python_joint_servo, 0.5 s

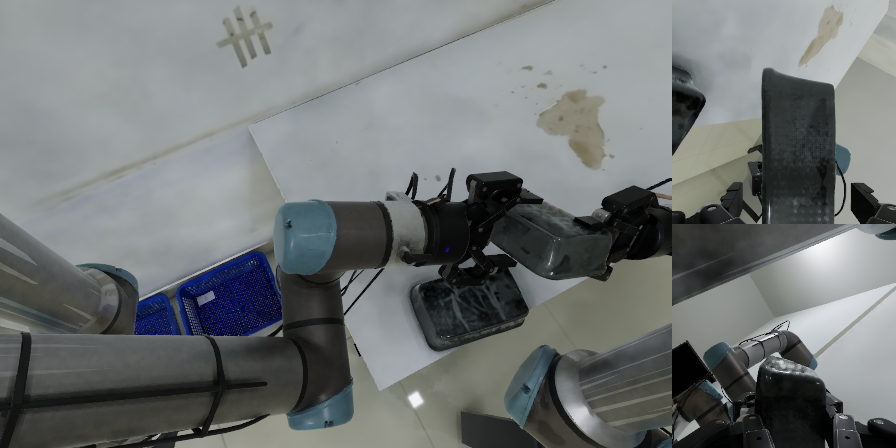R joints 54 -74 119 -19 -58 -69, 277 -263 203, -31 87 38, 65 -10 76, 44. L joints 13 -78 124 -206 -87 52, 285 -196 201, 25 -91 -34, 65 -10 75, 87. Camera 71 14 657, 40 7 -91, 11 -99 -3
right.servo_j([0.950, -1.286, 2.080, -0.333, -1.018, -1.208])
right.gripper.move(0.044)
left.servo_j([0.219, -1.370, 2.166, -3.593, -1.521, 0.914])
left.gripper.move(0.087)

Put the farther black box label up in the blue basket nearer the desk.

right.gripper.move(0.004)
left.servo_j([0.218, -1.369, 2.158, -3.587, -1.512, 0.911])
left.gripper.move(0.048)
